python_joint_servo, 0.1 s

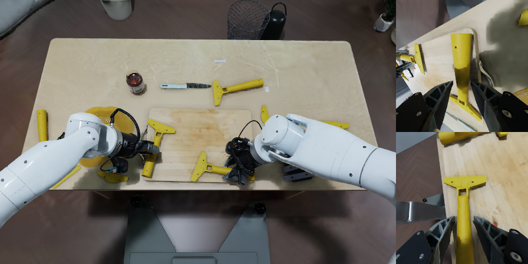R joints 0 -49 -36 -91 63 22 38, 361 -83 34, -15 47 -87, 96 -12 -23, 36. L joints 46 -29 -23 -95 66 -47 -15, 413 159 39, 17 -53 -83, 14 85 -51, 34. Camera 154 11 851, 38 1 -93, 6 -100 2
right.servo_j([0.001, -0.848, -0.635, -1.580, 1.100, 0.387, 0.655])
right.gripper.move(0.036)
left.servo_j([0.803, -0.504, -0.400, -1.659, 1.144, -0.823, -0.264])
left.gripper.move(0.034)

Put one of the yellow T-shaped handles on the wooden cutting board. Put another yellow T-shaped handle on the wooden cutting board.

right.servo_j([0.002, -0.848, -0.635, -1.580, 1.100, 0.385, 0.655])
right.gripper.move(0.038)
left.servo_j([0.803, -0.504, -0.400, -1.660, 1.145, -0.821, -0.266])
left.gripper.move(0.035)
